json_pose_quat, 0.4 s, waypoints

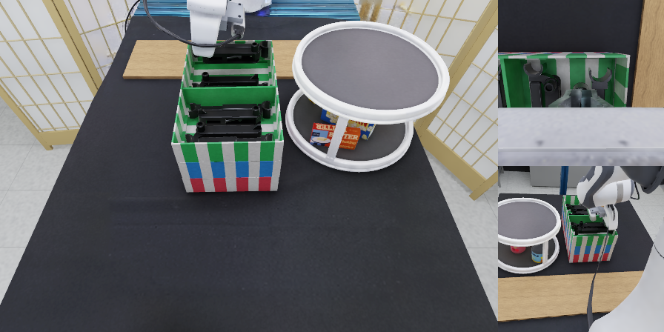R 547 -53 194, 0 -17 -99, -100 -6 1, 4. Camera 1133 71 566, -59 -3 -81, -5 100 0
{"arm": {"position": [0.547, -0.053, 0.194], "rotation": [0.061, 0.727, -0.682, 0.059], "gripper": 0.004}}

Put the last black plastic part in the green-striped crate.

{"arm": {"position": [0.547, -0.055, 0.154], "rotation": [0.061, 0.727, -0.682, 0.062], "gripper": 0.017}}
